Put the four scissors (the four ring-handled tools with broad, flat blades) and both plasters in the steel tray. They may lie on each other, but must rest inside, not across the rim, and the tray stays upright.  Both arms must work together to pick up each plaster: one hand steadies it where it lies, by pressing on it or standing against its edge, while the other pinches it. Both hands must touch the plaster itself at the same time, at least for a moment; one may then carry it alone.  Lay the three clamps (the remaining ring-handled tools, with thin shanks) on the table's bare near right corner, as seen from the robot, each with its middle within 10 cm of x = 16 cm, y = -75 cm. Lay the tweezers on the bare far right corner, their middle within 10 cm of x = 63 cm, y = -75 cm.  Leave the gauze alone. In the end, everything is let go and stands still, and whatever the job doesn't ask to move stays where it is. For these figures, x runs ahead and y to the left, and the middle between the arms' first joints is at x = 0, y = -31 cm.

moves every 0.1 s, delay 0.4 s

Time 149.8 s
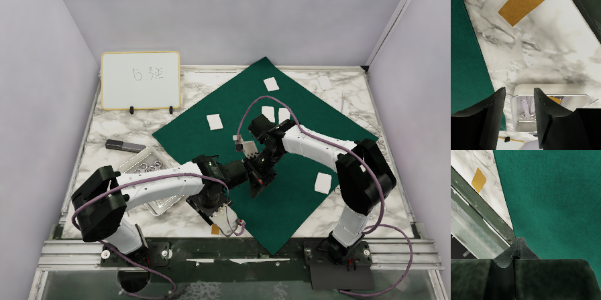C561 R519726330453582466564557551000 L485727325498600499423498436038

R448494477510460527500 L512507478501535497500
R462500486507471522500 L507511492501521497500
R475504494505480518500 L507512497501513497500
R485506500502489513500 L507507499501508496500
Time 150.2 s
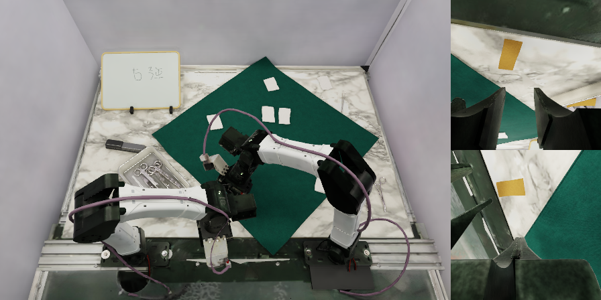C561 R505727320456578456523557579000 L492729310497600499401497486038

R489507502501493510500 L507502499501506497500
R492504501500496508500 L505499499501505498500
R494501500499497507500 L504498499501505499500
R495497500499498506500 L502498499501504499500
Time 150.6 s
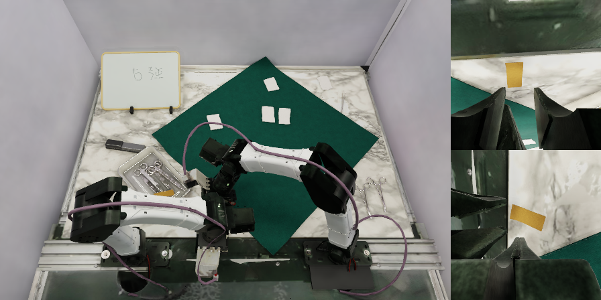C561 R496731315458575449492553584000 L492733307497600499400497506038

R494495500498498506500 L502498499501504499500
R495494500498498506500 L501498499501503500500
R496494499498498505500 L501498499
R496495499498498504500
